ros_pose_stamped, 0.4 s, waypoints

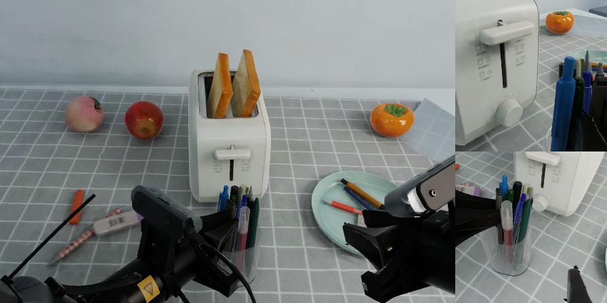R 260 -130 195, 71 44 -55, 53 -84 2, 26. L 324 18 117, 74 -64 -20, -65 -76 6, 13. Camera 16 29 525, 74 -3 -67, -1 -100 3
right_pose: {position: {x: 0.2597, y: -0.1302, z: 0.1953}, orientation: {x: -0.844, y: -0.249, z: -0.459, w: 0.125}}
right_gripper: {position: 0.0256}
left_pose: {position: {x: 0.3237, y: 0.0182, z: 0.1171}, orientation: {x: 0.734, y: -0.250, z: 0.585, w: 0.238}}
left_gripper: {position: 0.0129}

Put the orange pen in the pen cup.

right_pose: {position: {x: 0.2600, y: -0.1301, z: 0.1954}, orientation: {x: -0.844, y: -0.249, z: -0.459, w: 0.125}}
right_gripper: {position: 0.0262}
left_pose: {position: {x: 0.3238, y: 0.0181, z: 0.1177}, orientation: {x: 0.734, y: -0.250, z: 0.585, w: 0.238}}
left_gripper: {position: 0.0280}
